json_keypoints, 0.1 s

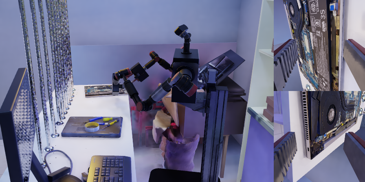R 505 -328 59, 75 28 -60, 56 21 80, 46. L 568 -87 64, 27 -75 -60, -13 59 -79, 46. Base. Head -14 49. Camera 43 1916 803, 16 -93 -34, -98 -17 0
{"right": {"points": [414.7, -361.2, 131.3, 486.0, -334.7, 32.8, 523.2, -320.6, 85.8]}, "left": {"points": [535.4, 2.7, 136.7, 563.9, -67.6, 38.1, 572.5, -106.6, 90.2]}, "base": [0.0, 0.0, 0.000], "head": [-0.248, 0.850]}

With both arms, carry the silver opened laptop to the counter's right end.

{"right": {"points": [414.7, -361.1, 131.4, 486.3, -334.4, 33.3, 523.0, -320.7, 85.5]}, "left": {"points": [535.5, 2.7, 135.9, 562.7, -67.8, 37.1, 573.7, -106.2, 89.4]}, "head": [-0.247, 0.849]}
